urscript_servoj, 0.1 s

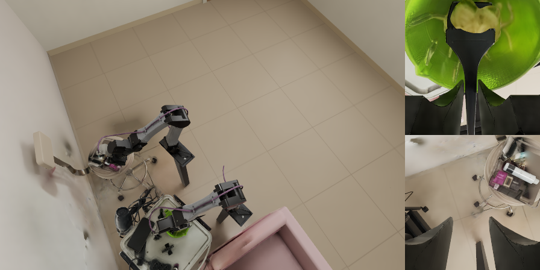R joints -22 70 38 -8 10 9, 298 -376 112, 63 -44 -64, -58 -82 -1, 45. L joints -24 92 59 -50 1 5, 242 124 67, 12 -6 -99, -48 -88 0, 17. Camera 246 259 1342, -30 -30 -91, -71 70 0
servoj([-0.3831, 1.2282, 0.6600, -0.1419, 0.1692, 0.1544]) # right
rq_move(122) # right
servoj([-0.4154, 1.5982, 1.0341, -0.8722, 0.0093, 0.0813]) # left
rq_move(206) # left

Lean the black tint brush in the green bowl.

rq_move(124) # right
rq_move(167) # left
